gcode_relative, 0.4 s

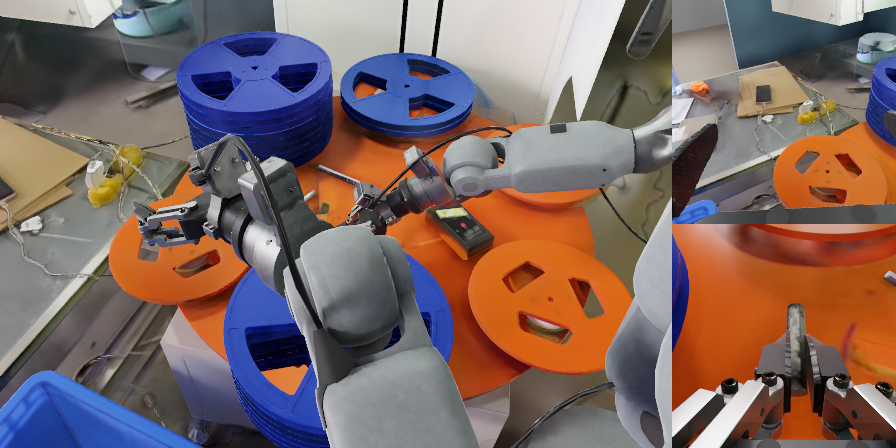R 549 -59 39, 59 58 -56, 70 -71 0, 12. L 547 220 388, 95 -13 -27, -13 -99 1, 100. Camera 102 478 808, 43 -54 -72, -79 -62 -1

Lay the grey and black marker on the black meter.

T1 G91 G1 X-38.3 Y-43.7 Z7.6 A-0.1 B0.0 C-0.9 S0.0
T2 G91 G1 X0.0 Y0.0 Z0.0 A0.0 B0.0 C0.0 S100.4
